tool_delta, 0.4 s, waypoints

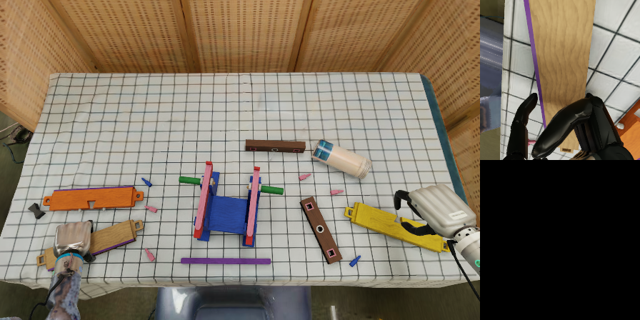R 364 648 123, -49 87 -8, -19 -1 98, 28, tips -22 99 109, -40 124 135, -40 85 90, -52 87 72, -66 87 59. L -431 831 75, 21 97 -8, -32 15 94, 71, tips 21 85 124, 38 143 139, 33 85 81, 45 87 64, 61 89 53. Camera 850, -1 93 38, 100 1 0

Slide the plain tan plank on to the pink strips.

R500500500500500500506t500500499i500500500 L499499502500500500475t499502498i501495500
